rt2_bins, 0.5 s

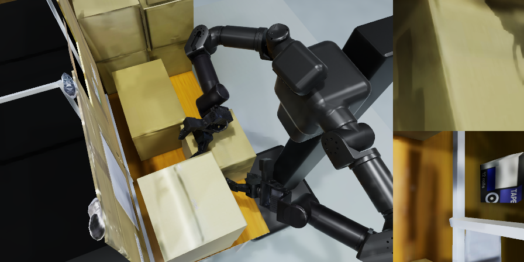R 458 -75 239, 65 -1 -76, -1 -100 0, 103. L 290 98 207, 26 -71 -65, -93 0 -38, 103. Camera 596 441 1356, -18 -46 -87, -93 36 0

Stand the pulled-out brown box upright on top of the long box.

0 115 102 168 119 122 161 0 129 123 125 128 128 128 0
